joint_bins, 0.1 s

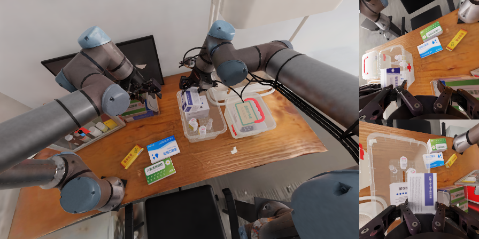R joints 112 -72 90 -111 -72 8, 491 41 205, -7 31 -95, -23 92 32, 68. L joints 60 -100 117 -118 -108 -40, 414 206 239, 1 -35 -94, -15 93 -35, 87. Camera 73 1 755, 44 11 -89, 14 -99 -6

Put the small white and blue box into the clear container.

128 131 131 123 125 127 82 128 128 128 128 128 128 254
